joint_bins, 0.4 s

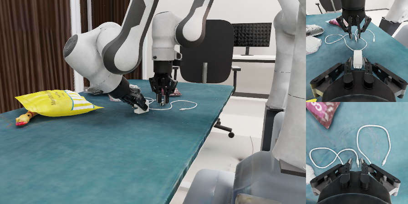R joints 15 19 5 -138 -4 157 88, 459 -72 26, -1 0 -100, -94 34 1, 28. L joints -6 35 3 -116 -57 115 104, 496 68 27, -27 -72 -64, -94 35 1, 37. Camera 124 833 244, 37 -90 -23, -92 -39 0

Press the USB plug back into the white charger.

128 128 128 128 128 128 128 0 128 128 128 128 128 128 128 1
